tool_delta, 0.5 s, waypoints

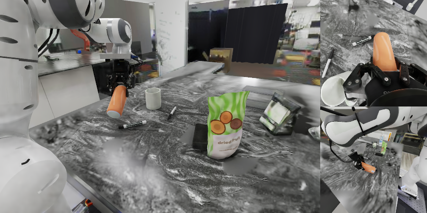R -205 281 714, -7 87 -48, -99 -2 12, 66. Camera 383, -2 44 90, 100 5 0

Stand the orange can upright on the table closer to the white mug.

R517503489501442504461
